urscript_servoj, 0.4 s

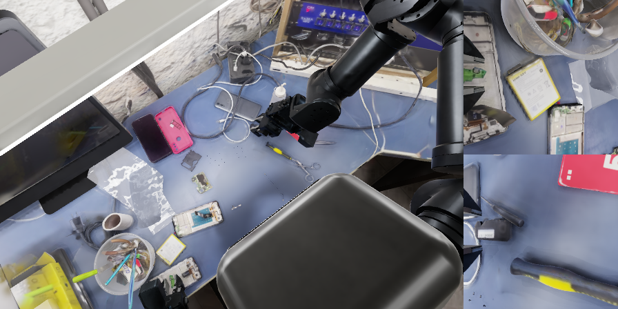R joints -101 -42 161 -113 72 8 23, 380 -226 33, 40 21 -89, -47 88 0, 33. L joints 68 17 9 -146 8 45 -8, 134 264 27, 50 -14 -86, -26 -97 0, 26. Camera 162 33 853, 22 -15 -96, -58 -82 0
servoj([-1.7668, -0.7349, 2.8126, -1.9793, 1.2514, 0.1438, 0.4063]) # right
rq_move(176) # right
servoj([1.1918, 0.3012, 0.1650, -2.5424, 0.1405, 0.7911, -0.1443]) # left
rq_move(193) # left

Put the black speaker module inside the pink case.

servoj([-1.7234, -0.7300, 2.7976, -1.9467, 1.2562, 0.1537, 0.4028]) # right
rq_move(175) # right
rq_move(195) # left
